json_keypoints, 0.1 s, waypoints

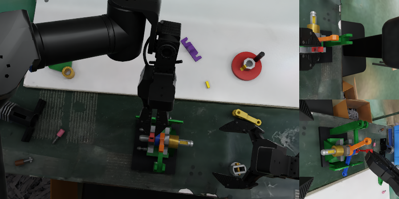R 230 -154 114, 7 70 -71, 99 -10 0, 108. L 269 7 151, -61 0 -79, 4 100 -2, 11. Camera 203 9 893, 18 2 -98, 9 -100 0
{"right": {"points": [221.6, -238.6, 199.4, 166.7, -147.8, 114.6, 293.7, -160.9, 114.3]}, "left": {"points": [342.9, 6.4, 245.7, 270.0, 22.4, 150.5, 268.8, -8.8, 151.2]}}

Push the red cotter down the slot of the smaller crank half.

{"right": {"points": [220.8, -238.9, 199.3, 166.2, -147.5, 114.8, 293.2, -161.6, 114.1]}, "left": {"points": [341.8, 7.1, 245.1, 268.5, 17.9, 150.2, 267.7, -2.1, 150.6]}}
